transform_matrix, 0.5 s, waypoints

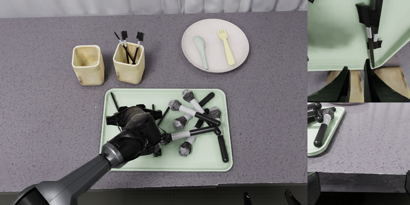R 177 -280 35, 94 7 -33, 6 -100 -3, 100. L 402 79 66, 60 23 -77, -20 97 13, 21. Camera 8 -2 857, 47 1 -88, 1 -100 -1
right matrix: 0.329 0.063 0.942 0.177 -0.012 -0.997 0.071 -0.280 0.944 -0.035 -0.327 0.035; gripper: 0.100
left matrix: -0.778 -0.195 0.597 0.402 -0.070 0.971 0.227 0.079 -0.625 0.135 -0.769 0.066; gripper: 0.021

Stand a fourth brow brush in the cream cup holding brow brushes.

right matrix: 0.329 0.063 0.942 0.177 -0.012 -0.997 0.071 -0.280 0.944 -0.034 -0.328 0.035
left matrix: -0.794 -0.208 0.571 0.400 -0.008 0.943 0.332 0.095 -0.608 0.259 -0.750 0.054; gripper: 0.022
